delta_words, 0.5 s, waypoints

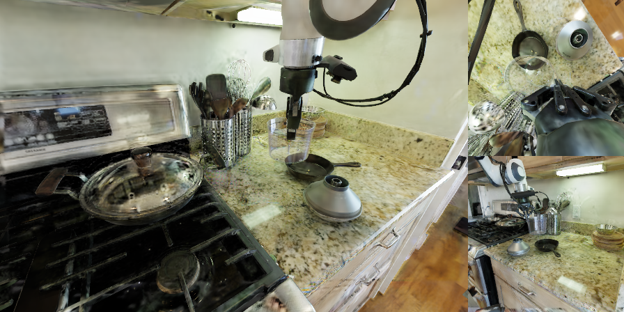R 149 181 471, 7 99 11, -23 12 -96, 4. Camera 355, 0 46 89, 100 1 0

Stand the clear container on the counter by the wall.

R right 194 up 3 away 108 tipaway 1 cw 27 tipleft 2 close 4
